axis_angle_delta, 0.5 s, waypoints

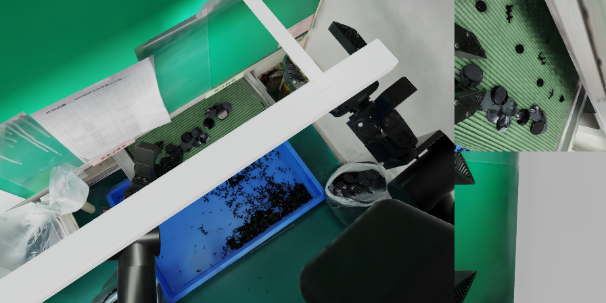R 438 -223 609, 99 6 14, 5 -100 5, 103. L 537 65 193, 51 -59 -62, -76 -66 0, 43. Camera 172 120 1214, 25 -17 -95, -56 -83 0

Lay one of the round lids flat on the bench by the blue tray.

right position: 0.0 0.0 0.0; rotation: -0.01 0.85 0.52 0.1
left position: 0.1 -0.3 0.1; rotation: 0.06 -1.00 0.01 0.2; gripper: 2.5
